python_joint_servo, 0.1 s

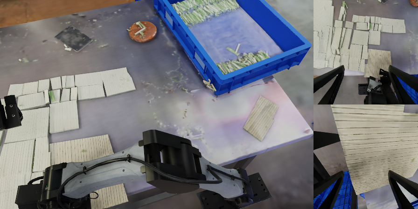R joints 78 131 106 -65 11 -6, 125 175 41, 20 -3 -98, 97 -11 20, 98. L joints 12 77 97 -85 7 11, 271 289 306, 44 -3 -90, -2 -100 2, 98. Camera -109 31 813, 52 -17 -84, -31 -95 0
right.servo_j([1.361, 2.281, 1.851, -1.128, 0.197, -0.104])
right.gripper.move(0.098)
left.servo_j([0.206, 1.339, 1.689, -1.477, 0.115, 0.197])
left.gripper.move(0.098)

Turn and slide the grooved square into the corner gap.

right.servo_j([1.372, 2.294, 1.814, -1.078, 0.212, -0.117])
